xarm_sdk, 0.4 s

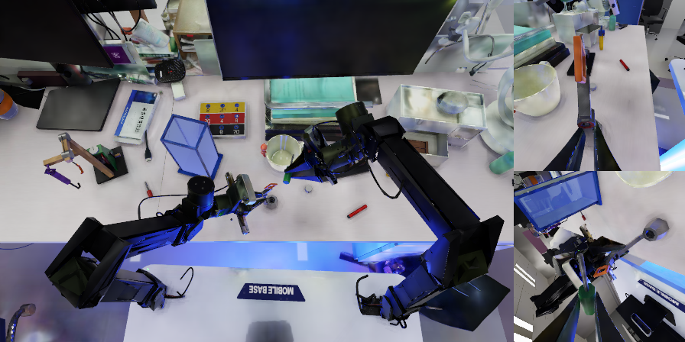R 283 -38 195, -21 85 -48, -31 -52 -79, 15. L 255 32 85, 32 -88 -34, -94 -34 0, 9. Camera 7 5 866, 38 5 -92, 5 -100 -4
right.set_servo_cartesian([283.4, -37.7, 195.0, -121.0, 22.2, 0.9])
right.set_gripper_position(151)
left.set_servo_cartesian([254.8, 31.8, 84.9, 179.9, -70.2, -70.0])
left.set_gripper_position(88)

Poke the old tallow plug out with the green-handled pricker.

right.set_servo_cartesian([298.7, -57.1, 189.8, -121.2, 22.2, 11.9])
right.set_gripper_position(0)
left.set_servo_cartesian([241.4, 49.6, 114.0, 227.3, -67.7, -120.3])
left.set_gripper_position(0)
